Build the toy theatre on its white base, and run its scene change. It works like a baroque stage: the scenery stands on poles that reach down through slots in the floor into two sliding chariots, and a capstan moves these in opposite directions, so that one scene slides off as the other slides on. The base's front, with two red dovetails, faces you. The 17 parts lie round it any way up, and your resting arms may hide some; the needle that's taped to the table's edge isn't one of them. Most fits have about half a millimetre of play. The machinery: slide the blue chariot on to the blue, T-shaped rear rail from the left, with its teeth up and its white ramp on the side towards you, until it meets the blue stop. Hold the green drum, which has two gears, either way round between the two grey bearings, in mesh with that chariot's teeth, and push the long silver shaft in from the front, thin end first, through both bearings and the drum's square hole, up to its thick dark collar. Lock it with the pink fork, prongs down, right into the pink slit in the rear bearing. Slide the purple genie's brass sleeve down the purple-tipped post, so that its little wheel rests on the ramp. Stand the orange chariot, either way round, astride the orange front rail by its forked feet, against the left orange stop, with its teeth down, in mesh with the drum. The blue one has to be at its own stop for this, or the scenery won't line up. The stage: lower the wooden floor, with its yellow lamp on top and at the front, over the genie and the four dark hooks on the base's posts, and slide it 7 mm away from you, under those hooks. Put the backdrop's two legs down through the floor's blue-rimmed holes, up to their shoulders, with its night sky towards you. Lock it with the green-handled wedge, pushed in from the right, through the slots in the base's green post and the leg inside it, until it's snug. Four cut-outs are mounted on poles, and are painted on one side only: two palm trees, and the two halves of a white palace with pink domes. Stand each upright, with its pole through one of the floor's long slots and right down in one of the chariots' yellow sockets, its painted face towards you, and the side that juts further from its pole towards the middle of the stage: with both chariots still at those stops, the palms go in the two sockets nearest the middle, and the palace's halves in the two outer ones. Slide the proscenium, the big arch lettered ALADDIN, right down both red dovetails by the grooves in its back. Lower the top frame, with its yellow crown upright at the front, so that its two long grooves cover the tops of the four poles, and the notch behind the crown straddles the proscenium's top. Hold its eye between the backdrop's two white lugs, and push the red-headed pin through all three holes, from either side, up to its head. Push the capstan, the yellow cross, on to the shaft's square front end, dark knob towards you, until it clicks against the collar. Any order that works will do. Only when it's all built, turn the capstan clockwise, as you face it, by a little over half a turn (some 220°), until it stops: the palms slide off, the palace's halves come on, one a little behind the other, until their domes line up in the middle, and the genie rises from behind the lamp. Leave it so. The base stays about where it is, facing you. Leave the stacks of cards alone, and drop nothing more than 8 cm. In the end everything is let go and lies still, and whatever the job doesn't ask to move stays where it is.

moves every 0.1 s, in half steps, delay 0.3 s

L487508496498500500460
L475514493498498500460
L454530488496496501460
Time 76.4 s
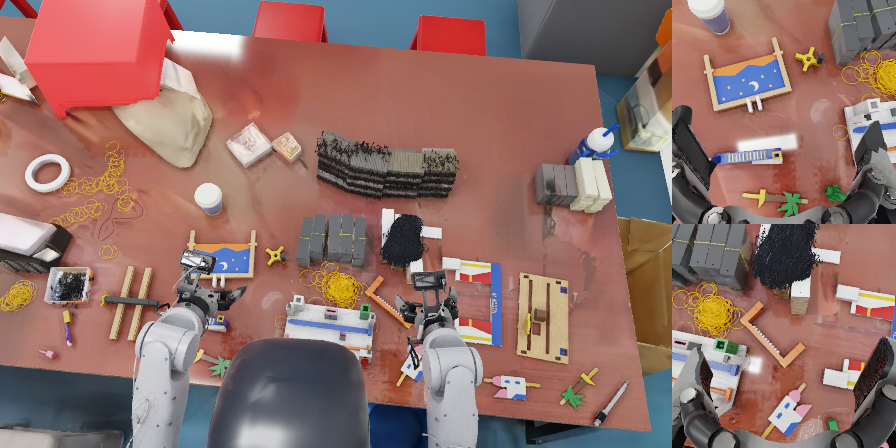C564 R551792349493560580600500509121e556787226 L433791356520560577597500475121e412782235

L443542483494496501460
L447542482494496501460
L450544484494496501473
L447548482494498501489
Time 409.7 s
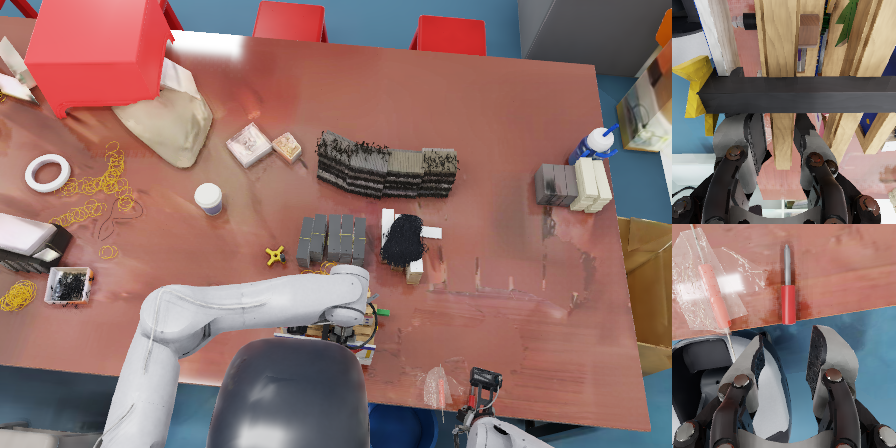C564 R586838288510592539597500475036e616720226 L506803328498600501511499599019e430725311

hold
hold
hold
hold
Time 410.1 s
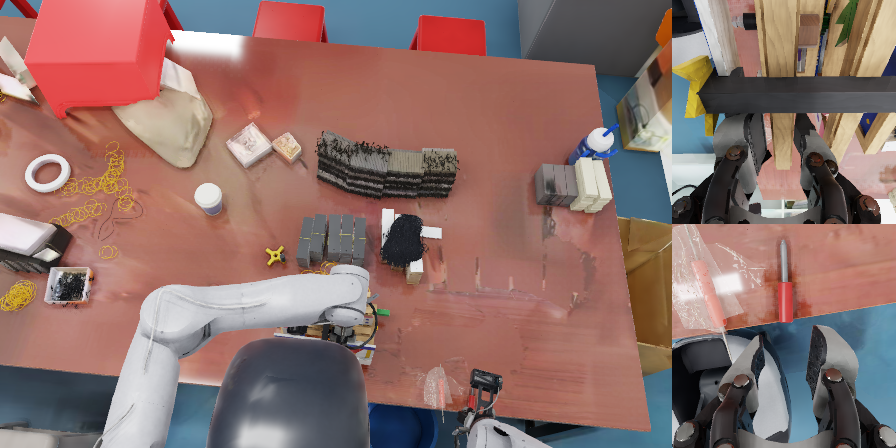C564 R586840287510592538597500475036e616721227 L506803328498600501511499599019e430725311

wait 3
R503520508498498500500
R506540515498494500500
R506544517
R504538514
R502528512
R501522510
R501512506
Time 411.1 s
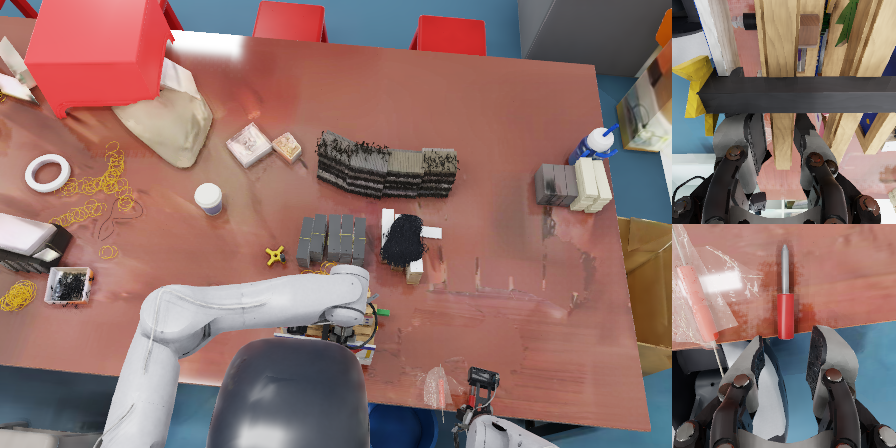C564 R587846290509592538597500477036e616725231 L506803328498600501511499599019e430725311

R500506502
R500502500500500500464
R502500500500500500464
R502500500500500500476
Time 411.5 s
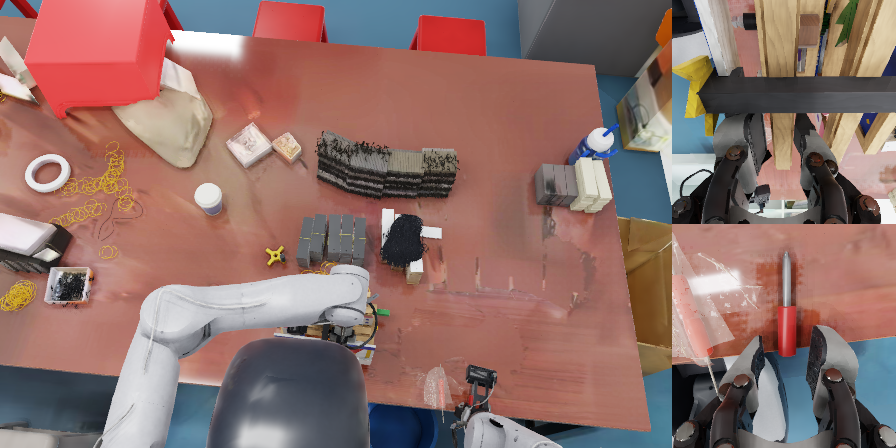C564 R587850291509592538597500477036e616728233 L506803328498600501511499599019e430725311

R502500500500500498486
R502500500500500498487
R502500500500500500487
R500488500
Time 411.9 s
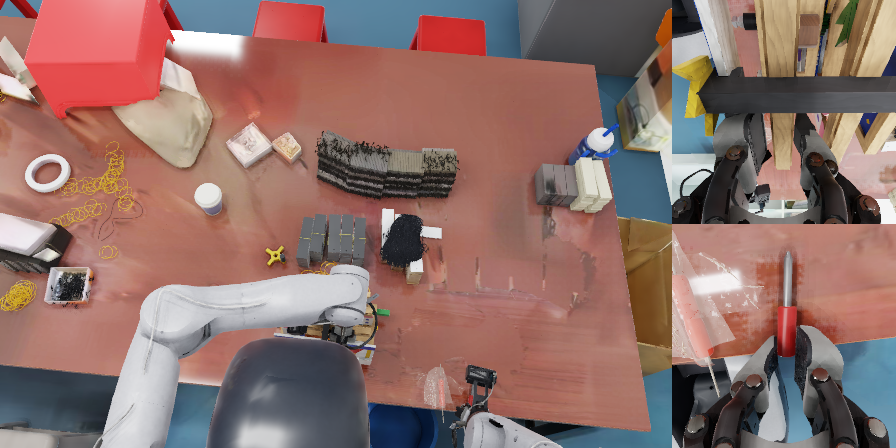C564 R587850291509592538597500477014e616728233 L506803328498600501511499599019e430725311

R502476500
R504456501
R504444503
R505460505
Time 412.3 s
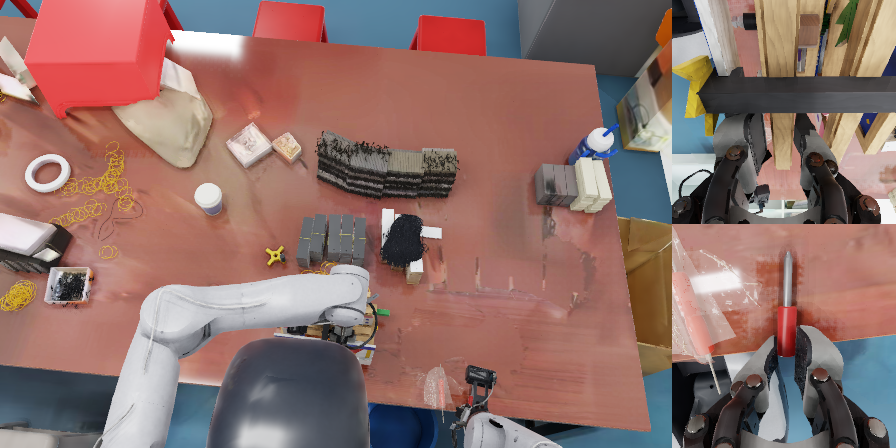C564 R587849291508593537597500477014e616727233 L506803328498600501511499599019e430725311

R507482505
R504496503
R504498503
R502498504
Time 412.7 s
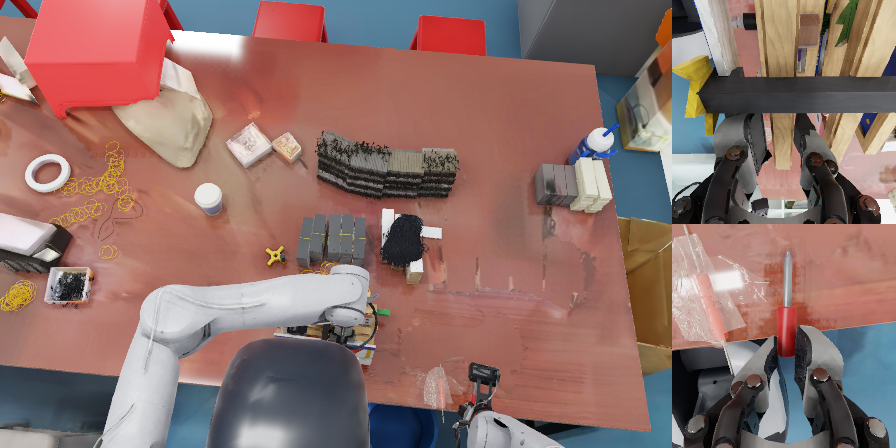C564 R587842291508592537597500477014e616723229 L506803328498600501511499599019e430725311

R502498504
R502498504
R502498504
R502498504
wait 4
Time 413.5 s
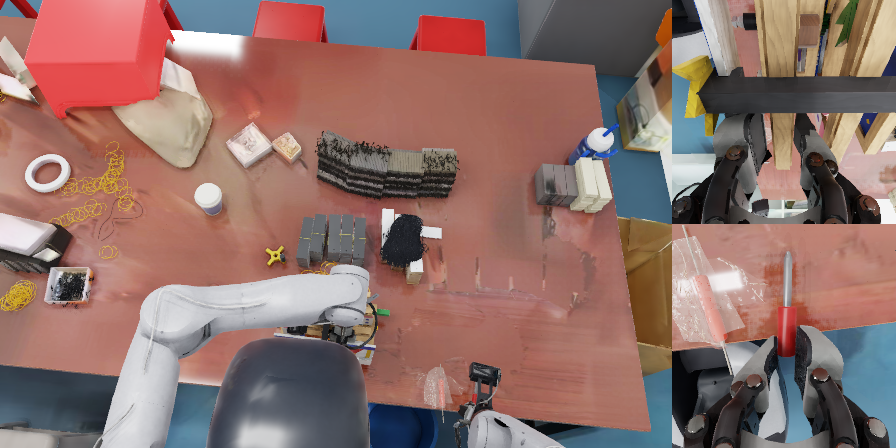C564 R587841291509592537597500477014e616722229 L506803328498600501511499599019e430725311

R495490511500496500490
R491480523500492500490
R480460549502482502490
R470448566502474502490
R462438581504468501490
R454436584506466503490
R450438583506464503490
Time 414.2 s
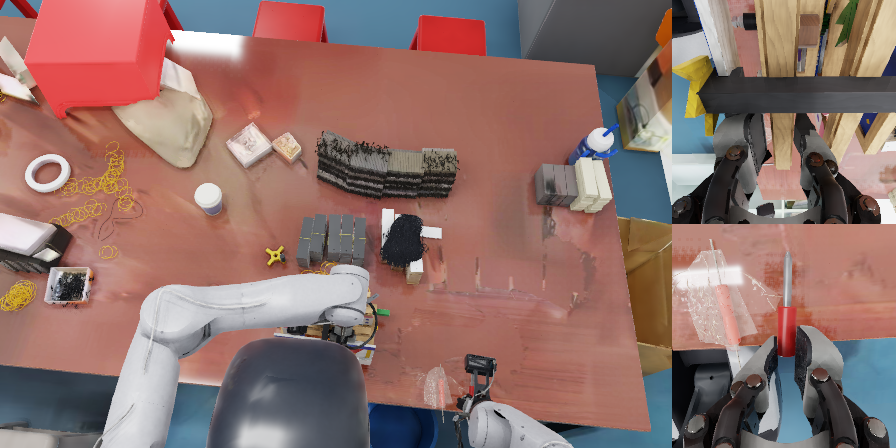C564 R585838295506593537599500484014e616722229 L506803328498600501511499599018e430725311

R449440579504462503490
R449444577504462503490
R451444575506464501490
R452452565504466501490
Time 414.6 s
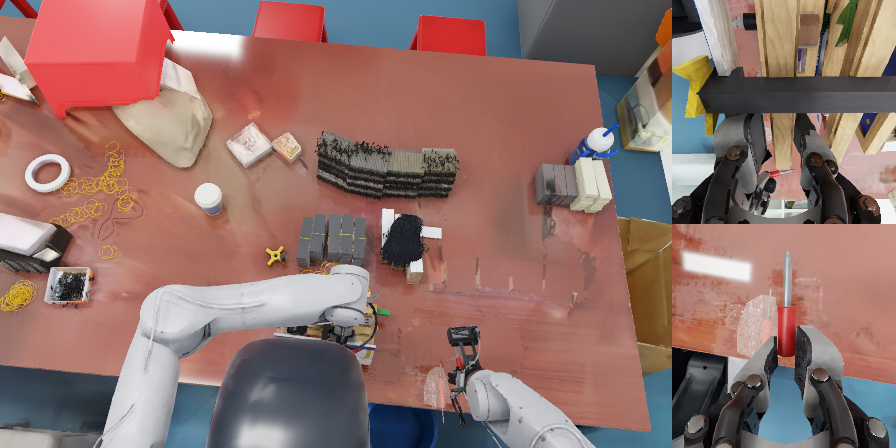C564 R575825312494592538599502512014e616723232 L506803328498600501511499599018e430725311

R453458558504466503490
R467470542504476501490
R467472540502476502490
R457468544502468502490
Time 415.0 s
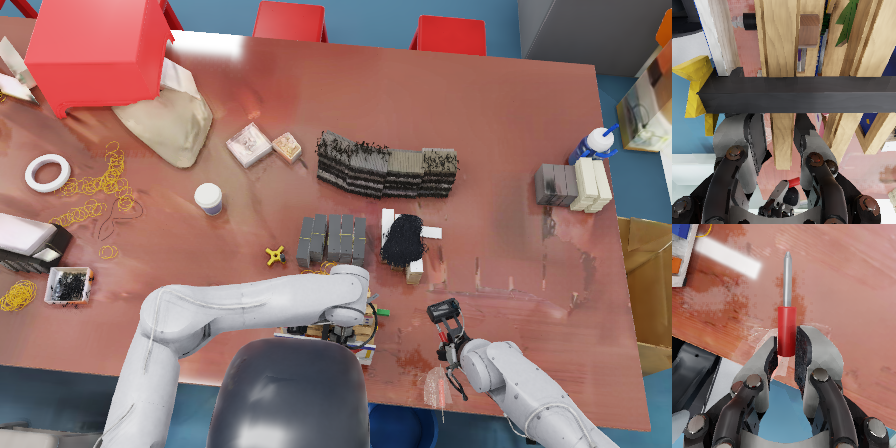C564 R566815325483591537593503537014e616726239 L506803328498600501511499599018e430725311

R469474538504478501490
R464474537502476502490
R456474536500466502490
R445466547504462503490e480522551
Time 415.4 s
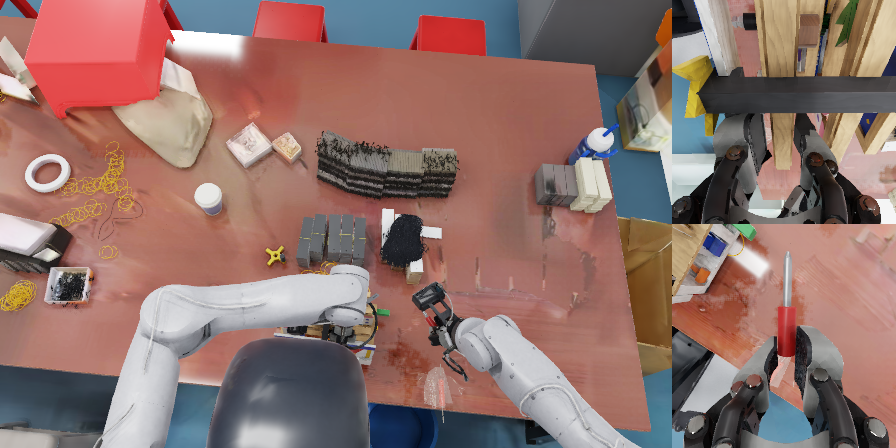C564 R559809333475590535584503554014e614728246 L506803328498600501511499599018e430725311

R447470545504464503490e478522551
R444476537502464504490
R444478535502462504490
R444478533504462503490
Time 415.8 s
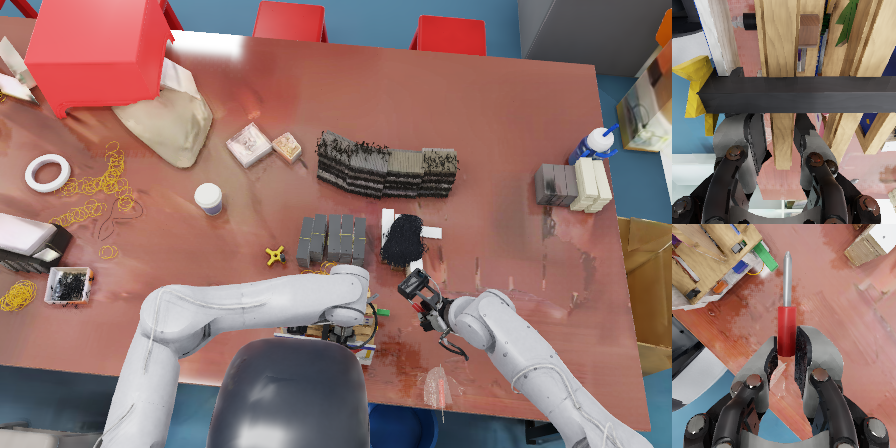C564 R551804340466590529569503572014e611730255 L506803328498600501511499599018e430725311

R445482529504462501490
R444486523502462502490
R444488521502462502490
R447496513502466502490
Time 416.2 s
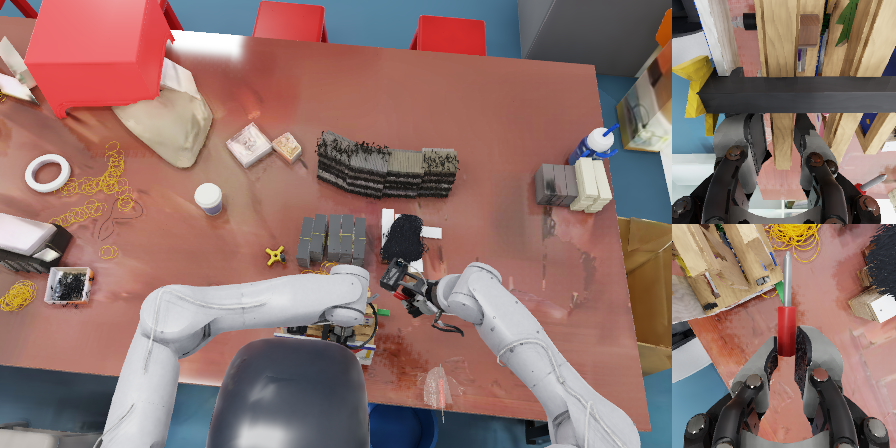C564 R541800345458588521550503586014e607732264 L506803328498600501511499599018e430725311

R453500508502470502490
R462502503500476502490
R470504500500484502490
R476506499500490502490
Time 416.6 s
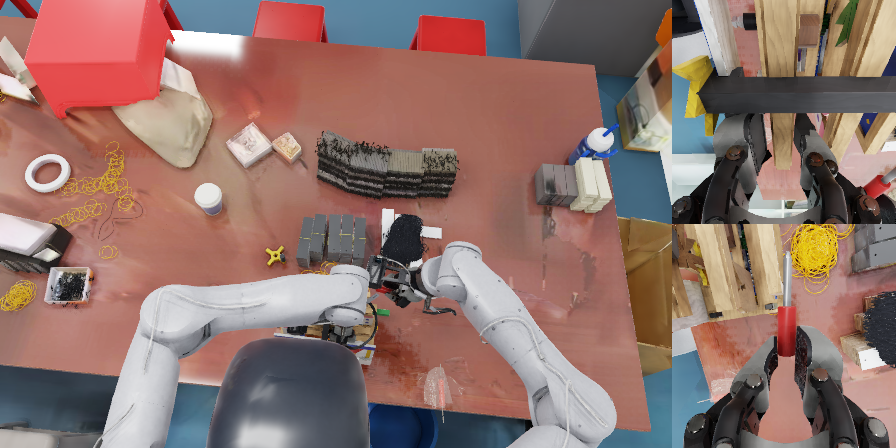C564 R530798349453588510523501597014e600733274 L506803328498600501511499599018e430725311

R479506497500492500490
R483506496500492500490
R483506494500492500490
R489506495
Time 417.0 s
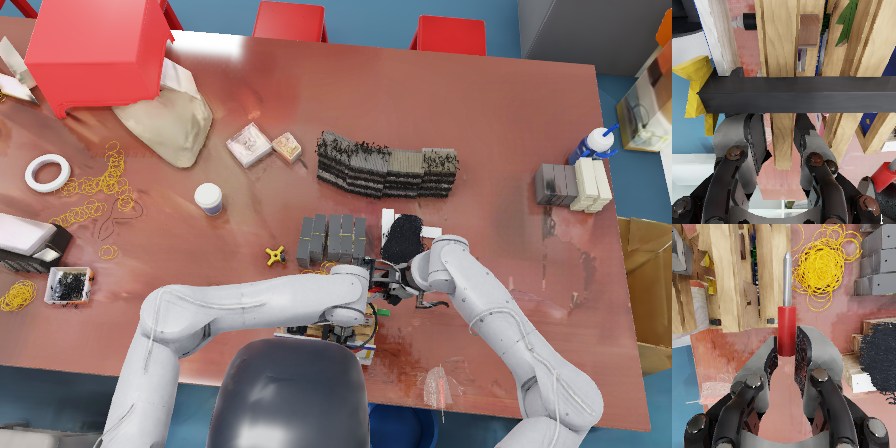C564 R525798349451587506513501599014e596734278 L506803328498600501511499599018e430725311

R487506496
R488506498
R490506497
R496504497e499490504
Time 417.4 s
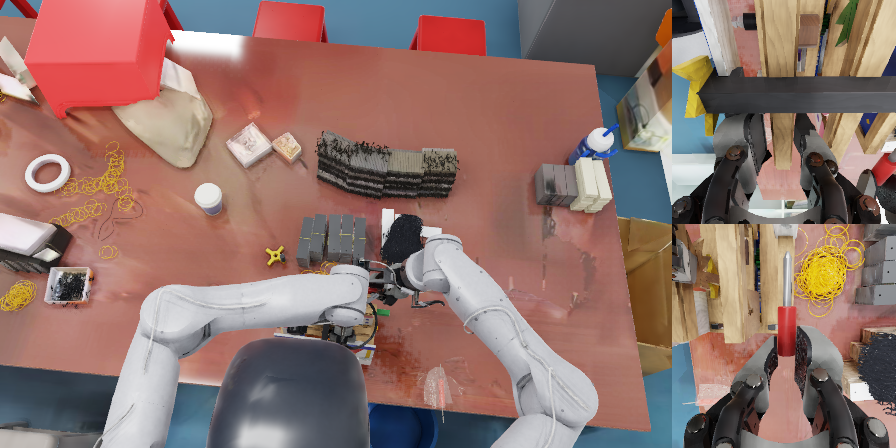C564 R522799349451587505510500600014e595734280 L506803328498600501511499599018e430725311

R498504496e501488504
hold
hold
hold
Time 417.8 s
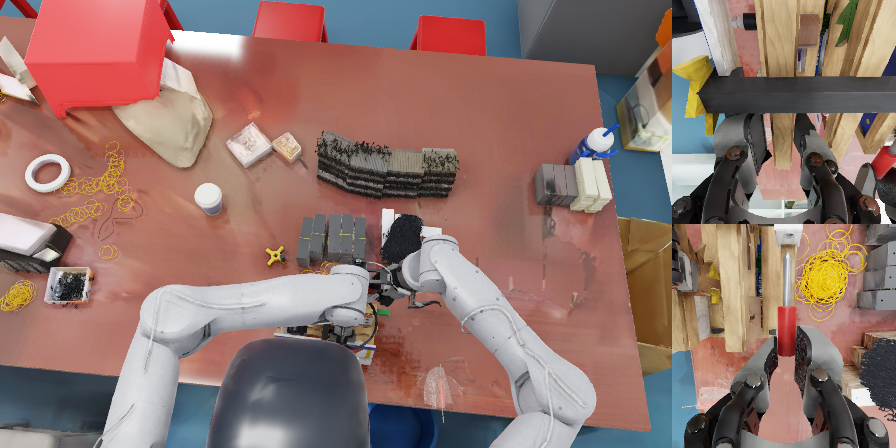C564 R521800349451587504509500600014e594734281 L506803328498600501511499599018e430725311

hold
R494500499500500502490
R488500500501500504490
R492502499
R492502499
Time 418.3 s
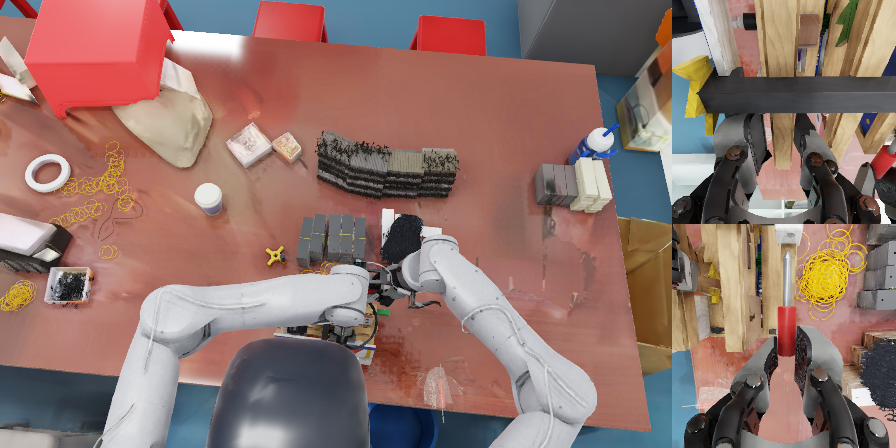C564 R521800349451587504509500600014e594733281 L506803328498600501511499599018e430725311

R490500501502502502490
R488500502
R490500499e497490506
R490500499e497488508
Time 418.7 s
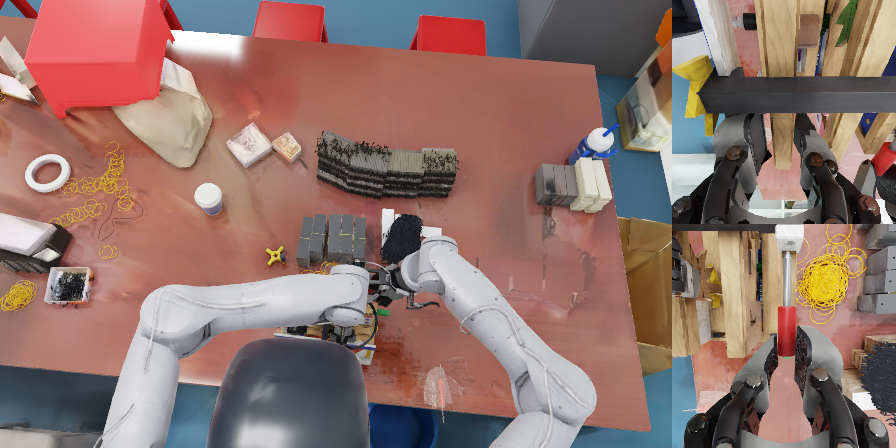C564 R519800349450586505510500599014e594734281 L506803328498600501511499599018e430725311

R490498499
R492498499
R496500499
hold
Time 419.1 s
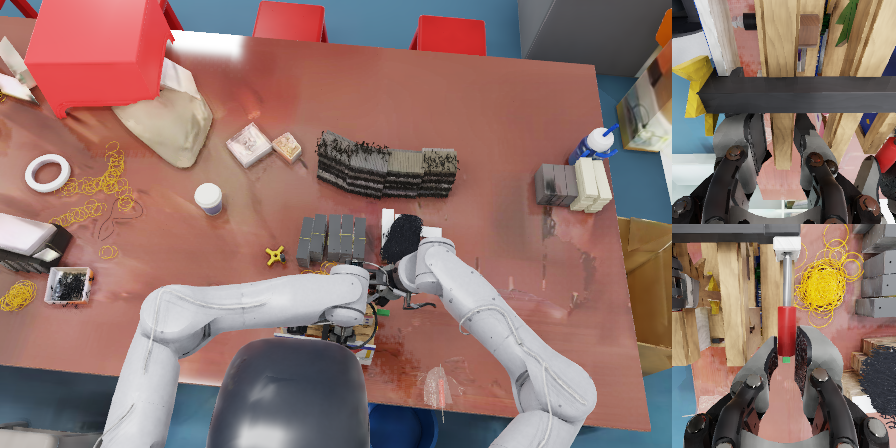C564 R518800349449586506511499599014e594733281 L506803328498600501511499599018e430725311

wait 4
R492500501
R490500501502498498490
R486498500
R486498500
R486498500
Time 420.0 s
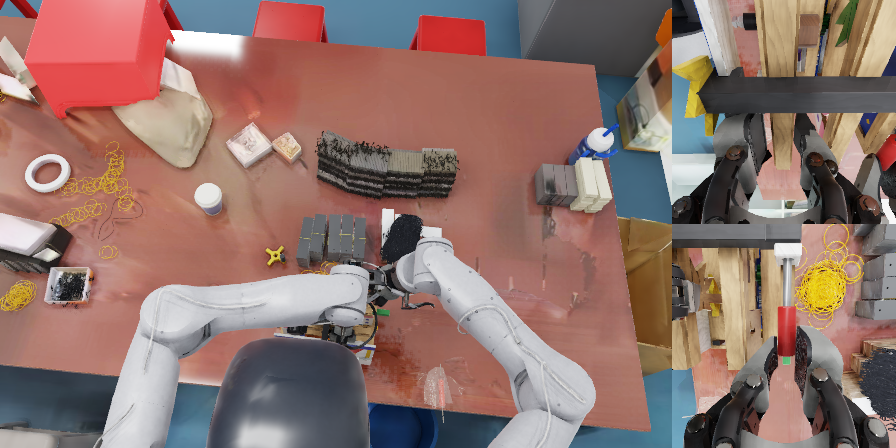C564 R517800349450586506511499599014e593732282 L506803328498600501511499599018e430725311

R486498500
R492500501
R494500499
hold
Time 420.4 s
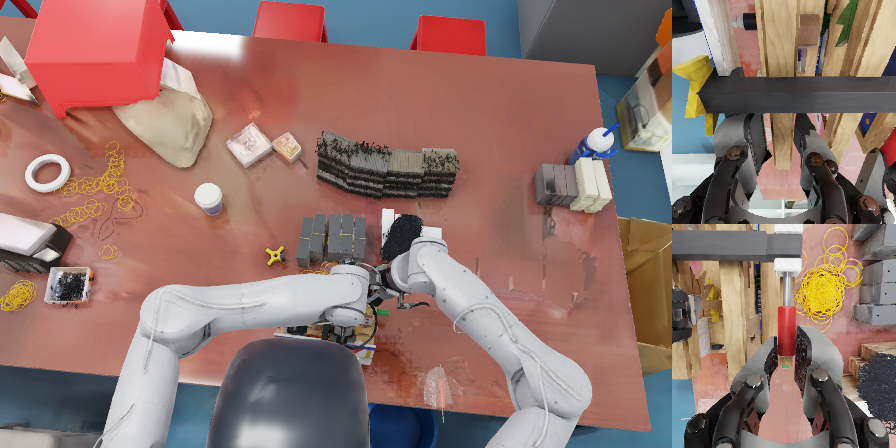C564 R514800350451587506510498599014e592733283 L506803328498600501511499599018e430725311

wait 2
R492500499 L500500500500500500514
R486500500 L500500500500500500507
R482500502 L502500500500500500505
R484500504 L504500498
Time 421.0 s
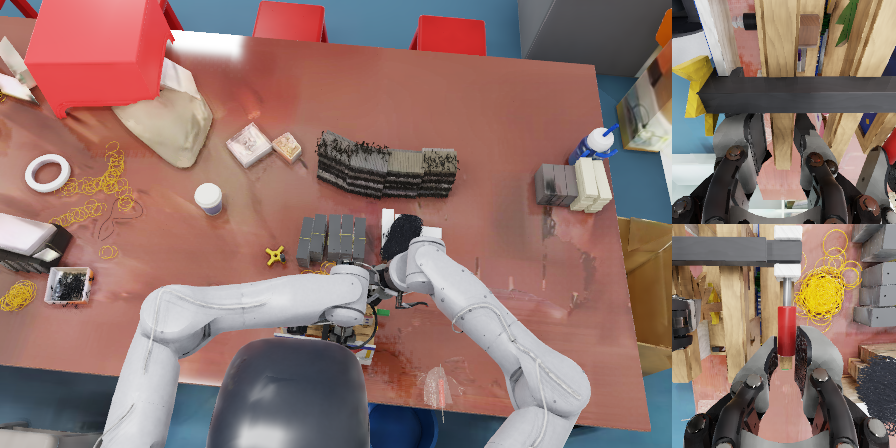C564 R514800350451587506510498599013e592733283 L505803328498600501511499599019e430725311

R490500503 L504500498
R490500503 L504500498
R488500503 L504500498
R490500503 L504500498
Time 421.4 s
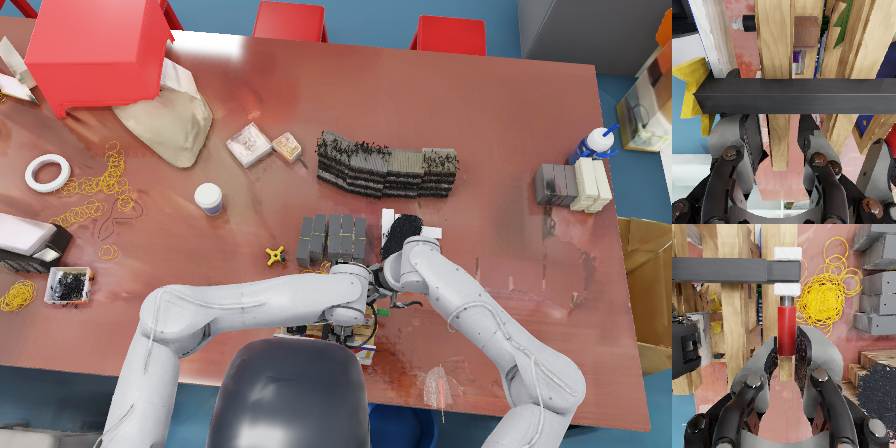C564 R510800350450586506510499600013e590733284 L505803328498600501511499599025e430725311

R496500502 L504500498
hold
hold
hold
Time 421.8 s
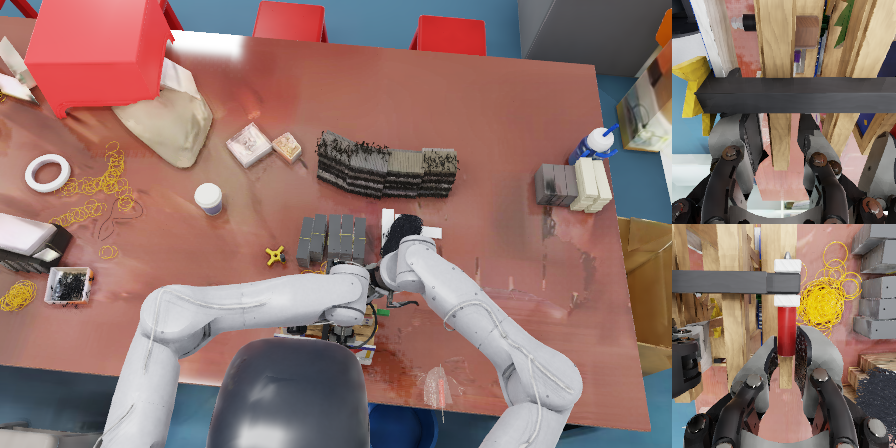C564 R509800350450587506510499600013e589733285 L505803328498600501511499599025e430725311

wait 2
R498500500500500500514 L500494500
R498500500500500500513 L500486500
R498492500500500500511 L498466500
R504486501 L498448502
R506468503 L479444509507498493504
R508454503 L462448515515496488500
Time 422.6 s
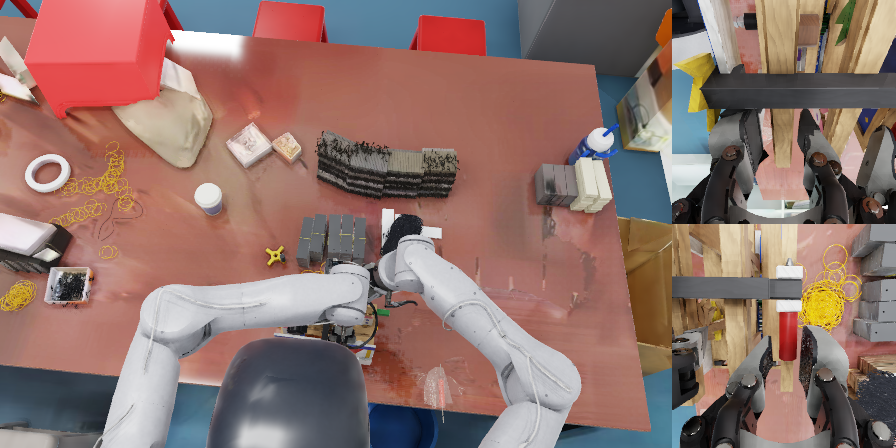C564 R508800350450586506510499600023e589733286 L505802328498600501511500599025e429724311

R522450499502506502512 L442466521522494483500
R533454494504510503512 L436480522526494481500
R533472494504510501509 L449492512517496488500
R544480484505514505500 L457498509517496488500
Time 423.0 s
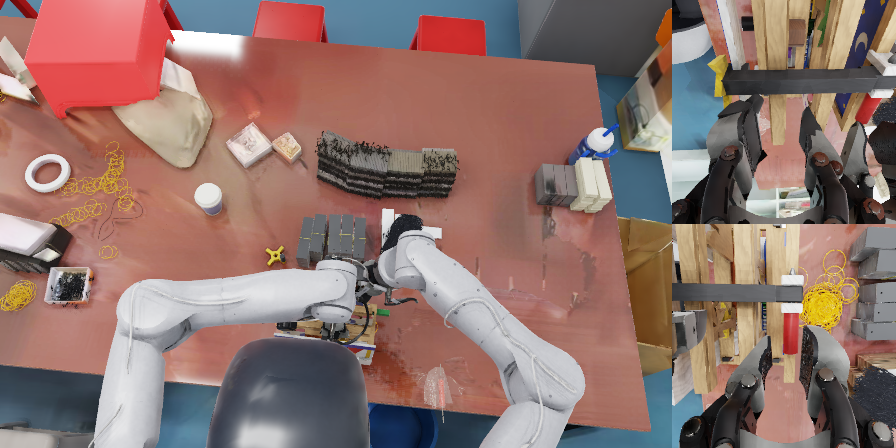C564 R507793349449586506510499600025e590730285 L500792330503600508508492599028e420720311

R559482474505520511500 L455498514522494483500
R561488476503520510500 L455502510517494488500
R565494474503522510500 L459502509517496490500
R567494469506524513500 L459502513523496487500e438494472
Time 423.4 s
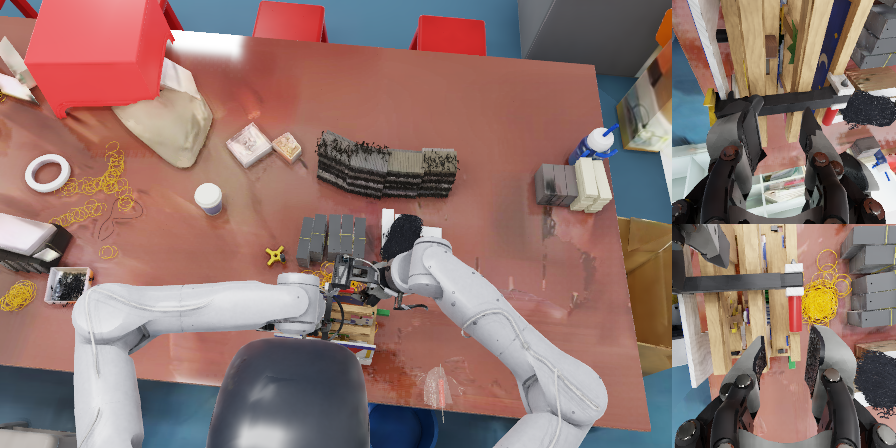C564 R511787347447584511516497599033e596729280 L492790334513597521504478597029e405720309

R571498471505522509500 L459504509521496487500e442494471
R570502467505522509500 L461504509521498489500
R572500465505526511500 L460502515525496489500
R568504467503524510500 L463506509519496490500
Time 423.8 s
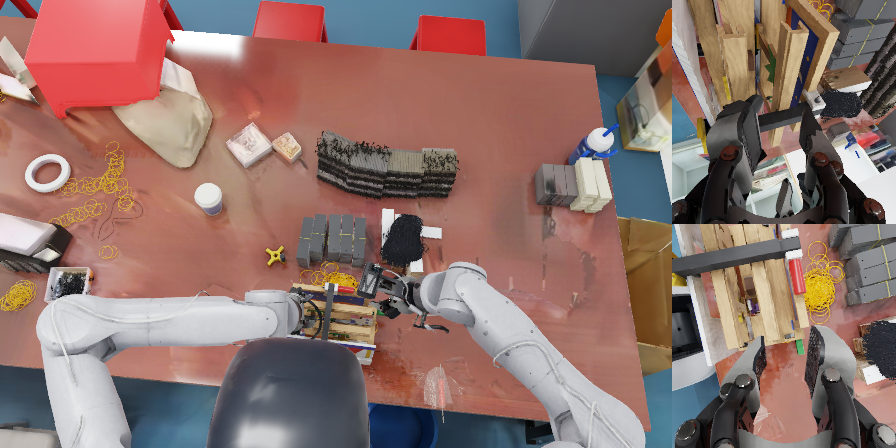C564 R523784341441577523532496595033e608728263 L483791338522590538496462592029e391720303

R569506469503522510500 L465508506519498490500
R572508465505524511500 L461506513523496489500
R570514467503524510500 L463510509519496492500
R570516463501522510500 L465508508521498491500
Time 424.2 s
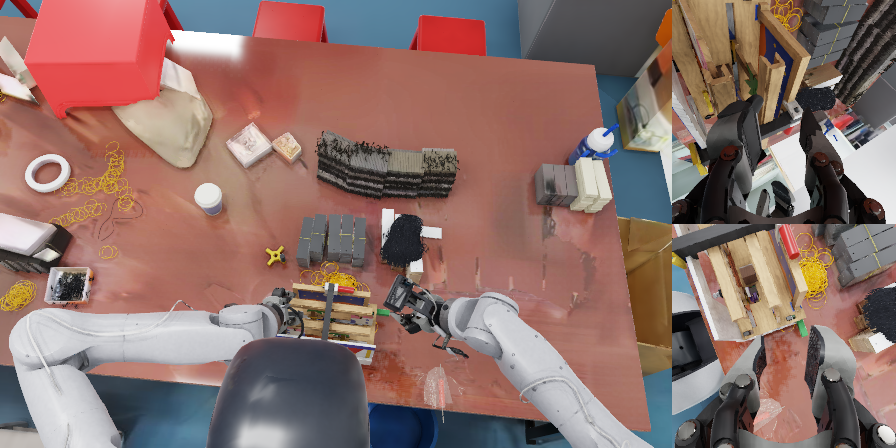C564 R534783335438570535546496589033e614725247 L476790342528580553490447584029e381720297

R570516463503524512500 L463506513523498491500
R568518465503524508500 L465512508519498492500
R568522463501522508500 L465512510523498493500e473522465
R570522461503524512500 L461512513528498495500e477524465
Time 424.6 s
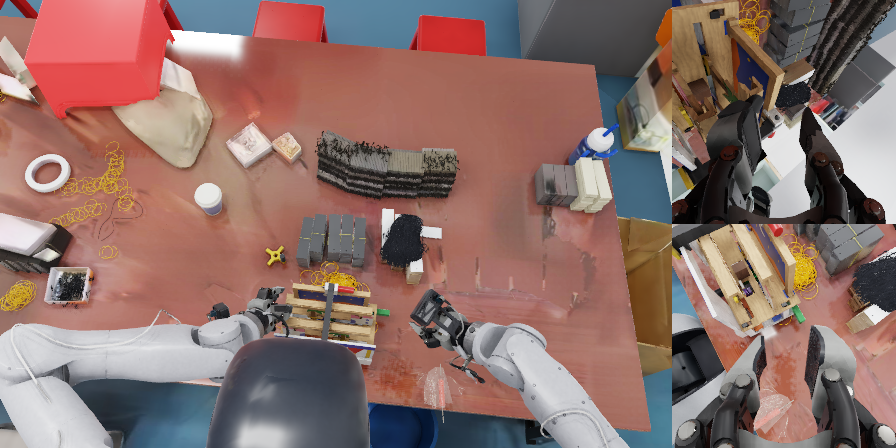C564 R545784330438562547559498580033e617720232 L469791345533567567484434574029e374722290

R560524466501520508500 L467514508520498496500
R545522472499514504500 L465516512522498497500
R536516481501512504500 L460512521532498496500
R527514487500508500500 L454522520534500500500
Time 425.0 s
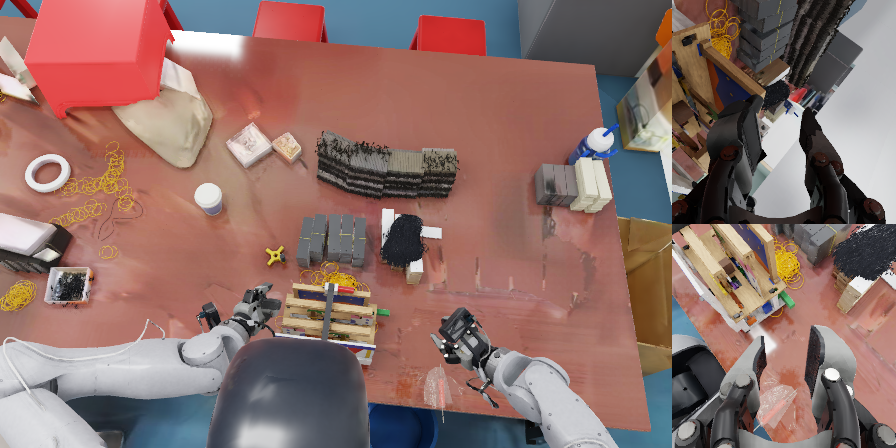C564 R555786325440555558570501571033e616715221 L464791348535553577480424562029e369726285

R515508492 L456524520534500502500
R508502497 L458524521535502504500
R508502497 L464526519535504508500e506540487
R508502497 L464524521536504512500e508544485
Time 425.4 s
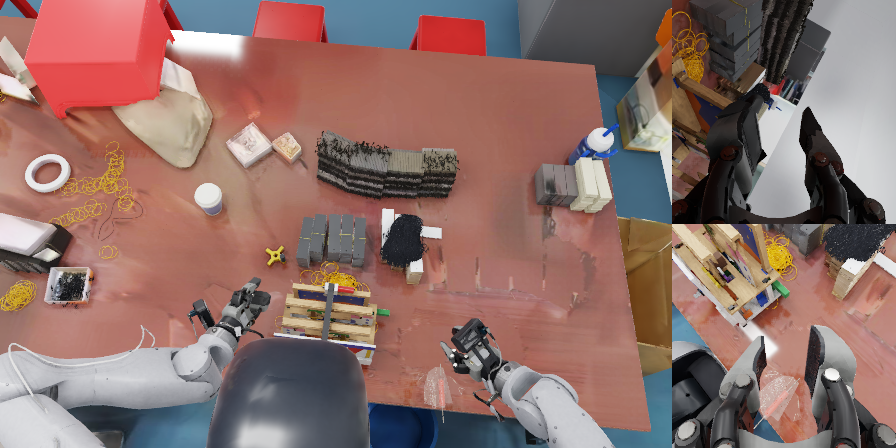C564 R561789321443553563575503566033e615713216 L456793353537531588478411540029e368730281

R506502499 L464524521534502510500
R506502497 L469524522534504512500
R506502497 L471524524532504516500
R506502497 L475526523531506520500e514542486
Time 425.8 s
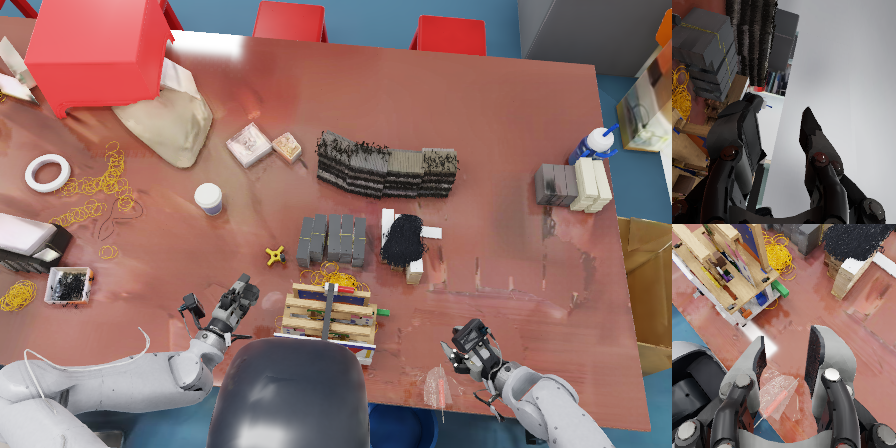C564 R562789321443553563575503566033e615713216 L449796358539508592483403516029e369737279

R506502497 L478526521529506523500e514544482
R506502497 L474528521525504525500
R504502499 L479524523526506527500
L481522525526508527500
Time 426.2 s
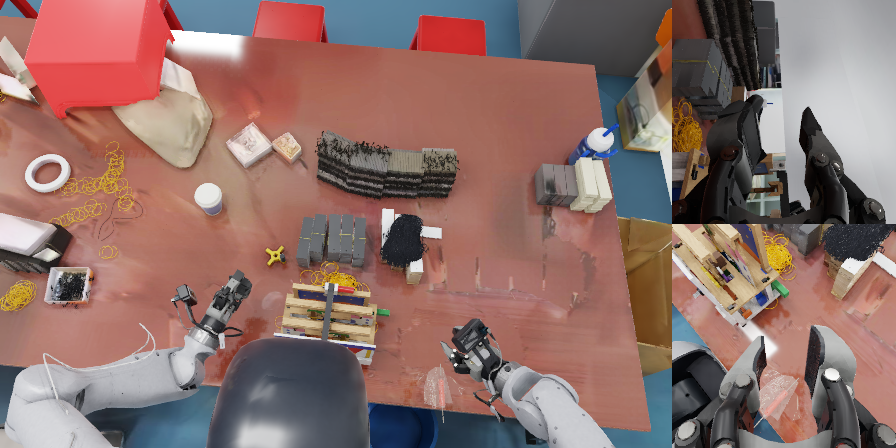C564 R562789321443553563575503566033e615713216 L444800362544491590495400492029e373744279

L483524524526508527500e521534493
L487526522520506530500e517530490
L487526522516504532500
L493524521514508534500
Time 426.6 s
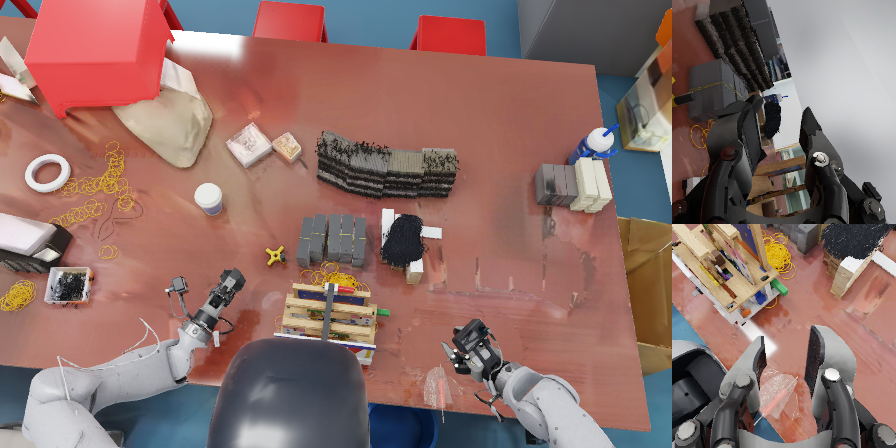C564 R562789321443554563575503566033e615712216 L441805366551484584513405473029e377750279

L493522523514508534500
L495522521514508534500
L497522521512508535500e510506503
L499522520510508535500e502500504
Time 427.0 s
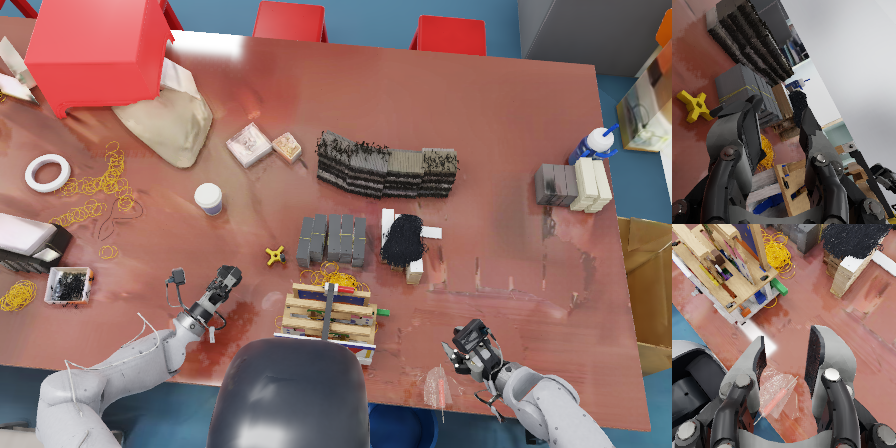C564 R562789321443554563575503566033e615712216 L439810369559486580531412463029e380753279

L497520523506506535500
L504522520503506538500
L506518519503506538500
L508520515503508536500
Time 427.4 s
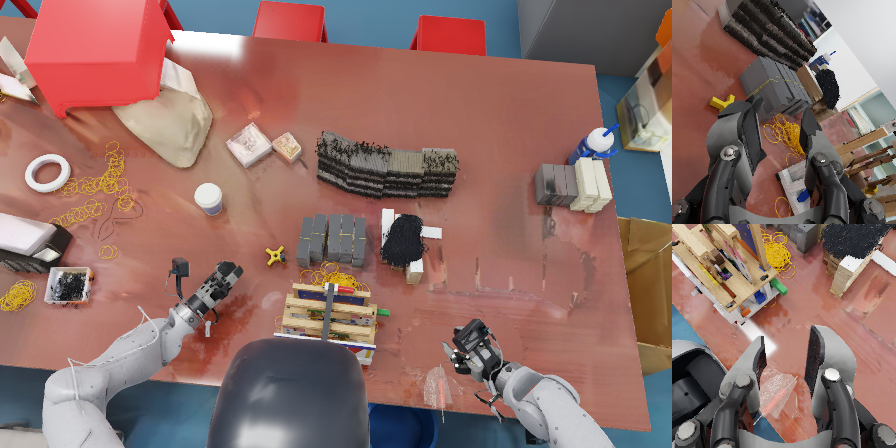C564 R562789321444554563575503566033e615712216 L439816373567498575551428453029e382753280

L508520515503508536500
L508520517501508536500
L510518517501508536500
L512518517499506536500e499488508
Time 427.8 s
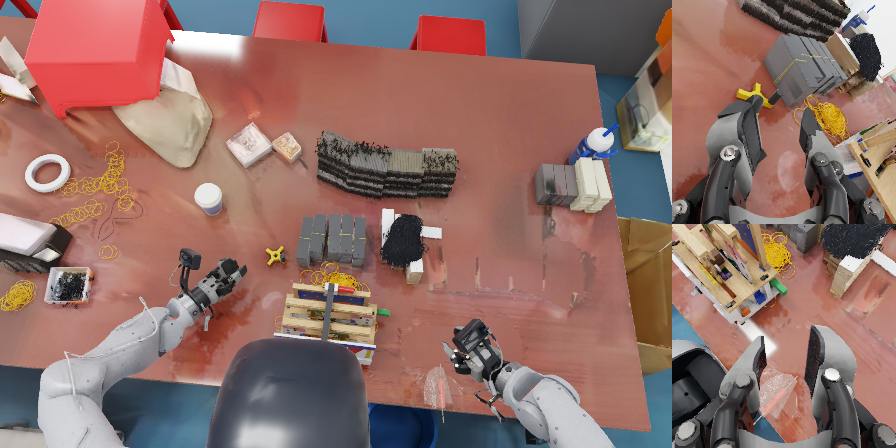C564 R562789321444554563575503566033e615712216 L440822376568514572565443449029e381750283

L516520514497506537500e501490508
L518518516496506533500
L520518516494506535500
L526522515494504535500
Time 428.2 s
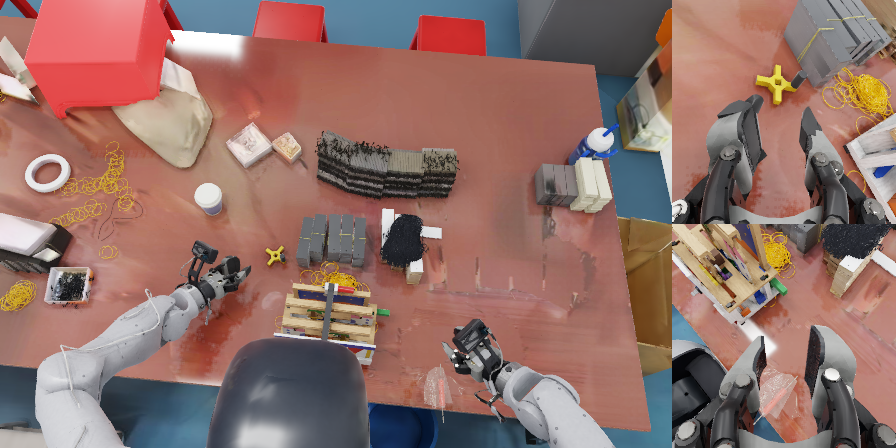C564 R562789321444554563575503566033e615712216 L441829379564537568577465446029e381746286

L532518514494506533500
L525512507497504521500
L521504507498502512500
L515512504496502515500
